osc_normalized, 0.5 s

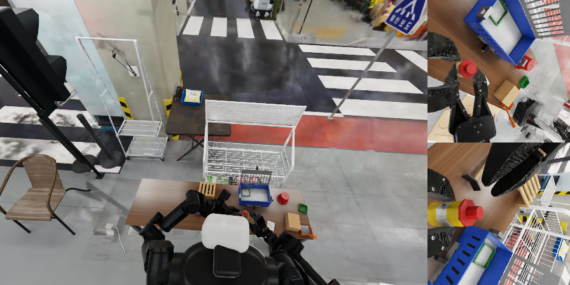R 328 -181 124, 68 39 -62, 58 -80 14, 36. L 319 -128 194, 13 -78 -61, -81 -44 38, 33. Camera -51 58 1303, 64 0 -77, 4 -100 3

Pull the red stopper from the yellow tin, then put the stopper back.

[-0.082, 0.607, -0.022, 0.333, -0.184, 0.206, 1.00, 0.057, 0.659, 0.195, 0.465, -0.258, -0.329, 0.25]
